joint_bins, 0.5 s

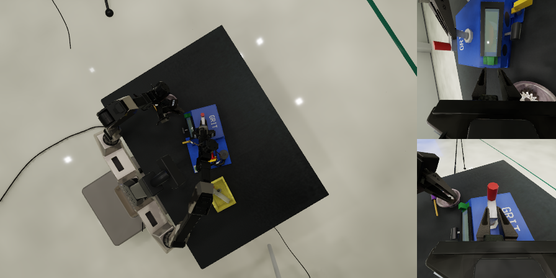R joints 48 119 -102 -12 4 -28, 441 126 156, 43 82 -38, 88 -47 0, 18. L joints 4 80 -50 2 -47 108, 363 236 123, 40 -65 -65, -73 20 -65, 29. Camera 382 -31 1459, 3 5 -100, 85 -52 0

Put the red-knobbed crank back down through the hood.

128 128 128 128 128 128 0 128 128 128 128 128 128 73
